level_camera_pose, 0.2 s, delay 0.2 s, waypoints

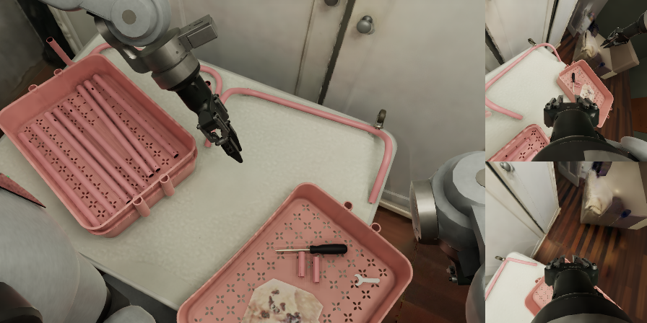R 332 600 130, 38 93 -1, -5 1 -100, 24. L -7 620 345, 51 79 -35, 5 -43 -90, 36. Camera 833, 0 89 46, 100 0 0
R583650282538593499495501400024 L498655336551579465505457410036

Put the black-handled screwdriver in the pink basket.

R583650282537593499496501400025 L497654336550579465505457410036
